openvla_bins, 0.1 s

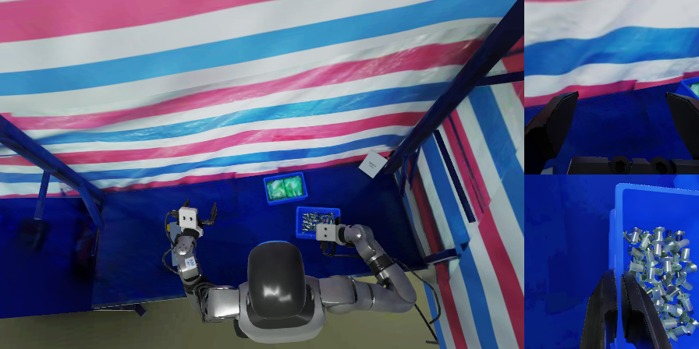R 190 205 1076, -58 19 79, 5 -96 27, 3. L -191 93 1018, 17 -76 63, 99 11 -12, 82. Camera 1153, -1 -37 -93

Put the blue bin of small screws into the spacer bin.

128 128 128 128 128 128 0 128 128 128 128 128 128 255
